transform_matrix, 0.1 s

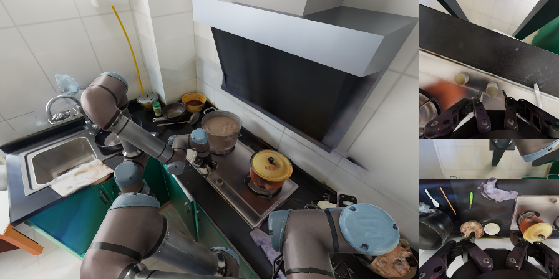R 371 -421 405, 46 -1 -89, 1 100 0, 87. L 410 212 62, 21 0 -98, -33 94 -7, 52. Camera -48 -361 999, 45 56 -69, 78 -63 0
right matrix: -0.890 0.011 0.457 0.371 0.010 1.000 -0.005 -0.421 -0.457 0.000 -0.890 0.405; gripper: 0.087
left matrix: -0.922 -0.328 0.206 0.410 -0.335 0.942 0.000 0.212 -0.194 -0.069 -0.979 0.062; gripper: 0.052

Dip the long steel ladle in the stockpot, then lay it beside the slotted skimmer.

left matrix: -0.919 -0.333 0.212 0.410 -0.340 0.940 0.005 0.215 -0.201 -0.067 -0.977 0.063
